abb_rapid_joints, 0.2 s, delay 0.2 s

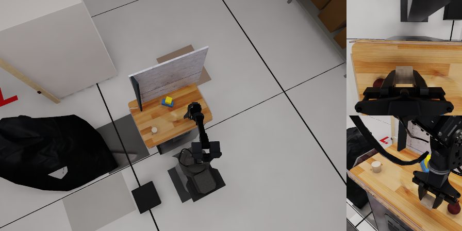R joints -23 -3 41 0 49 -23, 224 -95 56, -1 -1 -100, -1 100 -1, 29. Camera -10 154 1151, 24 -14 -96, -44 -90 2
MoveAbsJ [-23.4,-2.6,40.9,-0.4,48.7,-23.2], vmax, fine, tool0;
g_MoveTo 28.6;

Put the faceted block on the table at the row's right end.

MoveAbsJ [-32.5,3.1,38.9,0.2,44.8,-32.1], vmax, fine, tool0;
g_MoveTo 0.0;
